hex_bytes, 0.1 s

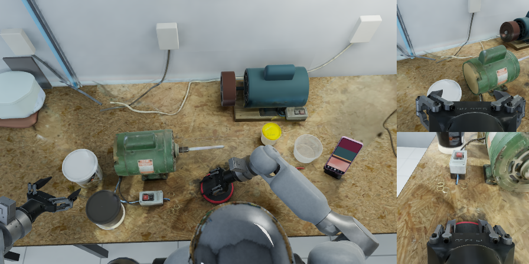R -8 1190 400, -72 69 -8, -11 -1 99, 45. L -420 930 332, 28 60 75, 93 1 -36, 102. Camera 1210, -2 88 48, 100 2 0

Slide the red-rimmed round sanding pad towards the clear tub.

7827FE785800800800906800800800800800800000
